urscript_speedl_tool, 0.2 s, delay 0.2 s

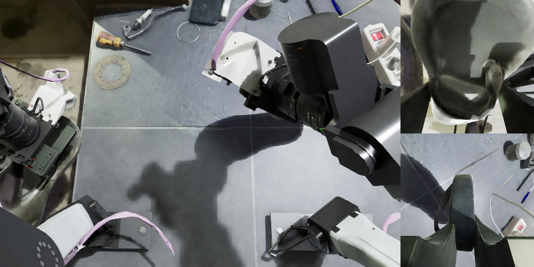R 100 471 225, -36 71 61, 44 -44 78, 15. L -353 614 132, -6 100 -3, 88 4 -47, 81. Camera 714, -3 96 29, 100 4 0

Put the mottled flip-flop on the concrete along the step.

speedl(in_tool([0.019, 0.007, -0.004, 0.11, 0.02, 0.31]), a=5) # right
rq_move(255) # right
speedl(in_tool([-0.090, -0.034, 0.029, 0.06, -0.01, -0.30]), a=5) # left
rq_move(50) # left
